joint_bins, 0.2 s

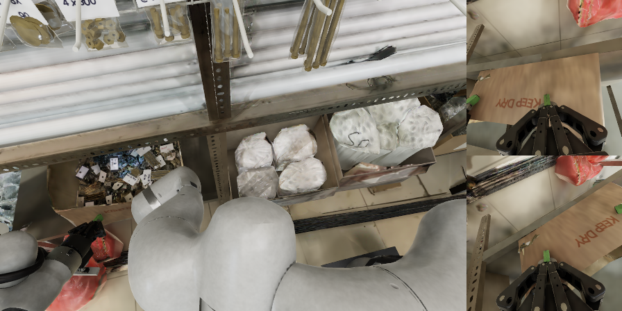R joints -97 -73 148 -86 -127 182 44, 385 179 116, 54 24 -81, 17 91 38, 0. L joints -87 -79 145 -131 -137 156 52, 386 412 117, 75 -23 -62, 19 97 -13, 0. Camera 100 -10 1002, 43 -10 -90, -22 -98 0

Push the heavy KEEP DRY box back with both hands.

127 127 127 131 129 132 127 0 128 128 128 128 127 129 129 0
